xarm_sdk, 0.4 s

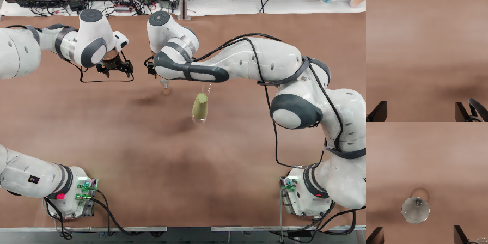R 455 94 170, 0 2 -100, 1 -100 -2, 85. L 458 312 174, 0 4 -100, 2 -100 -4, 85. Camera -87 14 1043, 34 0 -94, 0 -100 0
right.set_servo_cartesian([454.6, 94.5, 169.5, -179.0, -0.2, 0.5])
right.set_gripper_position(850)
left.set_servo_cartesian([458.0, 312.2, 173.9, -177.8, -0.1, 1.0])
left.set_gripper_position(849)

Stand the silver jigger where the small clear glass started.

right.set_servo_cartesian([448.2, 106.1, 175.6, -180.0, 0.1, 0.6])
right.set_gripper_position(847)
left.set_servo_cartesian([447.4, 325.6, 178.6, -179.8, -0.1, 0.2])
left.set_gripper_position(846)
